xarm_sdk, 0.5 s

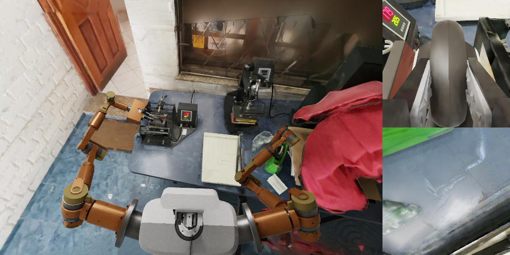R 429 -464 147, 0 -2 -100, -72 69 -1, 84. L 649 277 197, -10 -91 -41, -99 10 1, 16. Camera -140 -3 1265, 56 1 -83, 4 -100 1
right.set_servo_cartesian([429.4, -463.7, 147.2, -179.4, -1.0, -134.0])
right.set_gripper_position(848)
left.set_servo_cartesian([649.5, 276.5, 196.6, 179.0, -65.8, -95.0])
left.set_gripper_position(161)

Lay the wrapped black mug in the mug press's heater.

right.set_servo_cartesian([429.4, -463.7, 147.2, -179.3, -0.9, -134.1])
left.set_servo_cartesian([656.1, 274.7, 178.1, 178.7, -65.8, -94.8])
left.set_gripper_position(0)
